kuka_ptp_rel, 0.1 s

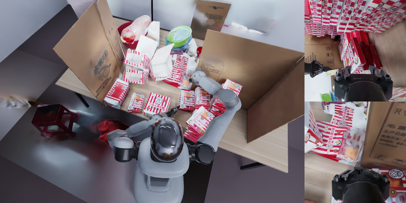R joints -140 -61 75 66 148 -31 29, 726 -288 226, 47 -5 -88, -10 -100 0, 0. L joints 45 -63 31 -110 59 20 35, 460 -148 171, 61 -65 -45, -32 32 -89, 56. Camera -184 43 1466, 48 3 -87, 4 -100 -1

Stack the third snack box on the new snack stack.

L: PTP_REL {A1 0.05, A2 0.23, A3 -0.08, A4 -0.21, A5 -0.04, A6 -0.01, A7 0.00}
L: GRIP(56.6)
